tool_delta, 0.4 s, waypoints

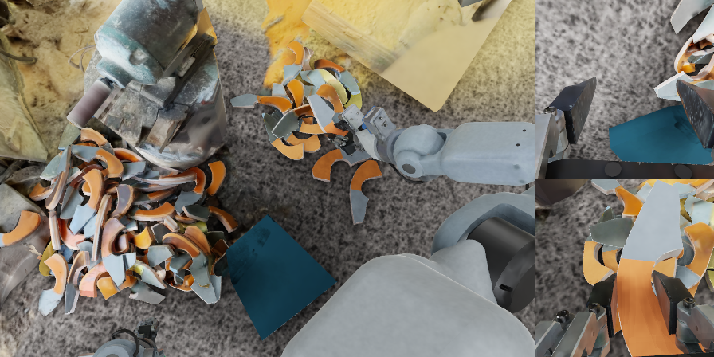R 150 1296 494, -48 77 43, 68 1 73, 30. L -226 1254 13, 2 99 15, -12 -15 98, 65. Camera 1448, 0 96 28, 100 0 0

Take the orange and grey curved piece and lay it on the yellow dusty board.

R508665517469500537470 L500500500500500500499
